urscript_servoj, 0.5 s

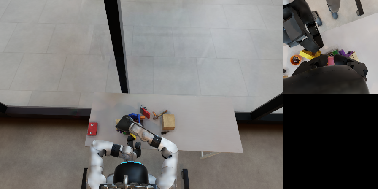R joints -59 -25 57 1 -34 11 37, 288 51 134, -17 1 -98, 36 93 -6, 11, tips -19 80 126, -19 96 121, -51 43 53. L joints -65 21 -88 -17 92 -64 -54, 253 27 110, 98 20 1, 0 1 -100, 24, tips 19 65 126, 15 91 124, 47 33 51. Camera 31 -30 1110, 45 -1 -89, 0 -100 2
servoj([-1.0354, -0.4309, 1.0017, 0.0097, -0.5978, 0.1917, 0.6462]) # right
rq_move(227) # right
set_thumb([-0.019, 0.080, 0.126]) # right
set_index([-0.019, 0.096, 0.121]) # right
set_middle([-0.051, 0.043, 0.053]) # right
servoj([-1.1279, 0.3584, -1.5413, -0.2950, 1.6074, -1.1150, -0.9427]) # left
rq_move(193) # left
set_thumb([0.019, 0.065, 0.126]) # left
set_index([0.015, 0.091, 0.124]) # left
set_middle([0.047, 0.033, 0.051]) # left

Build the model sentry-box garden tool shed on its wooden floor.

servoj([-1.0537, -0.4308, 0.9894, -0.0112, -0.5891, 0.2099, 0.6778]) # right
rq_move(207) # right
set_thumb([-0.019, 0.079, 0.127]) # right
set_index([-0.019, 0.097, 0.121]) # right
rq_move(185) # left
set_thumb([0.019, 0.066, 0.125]) # left
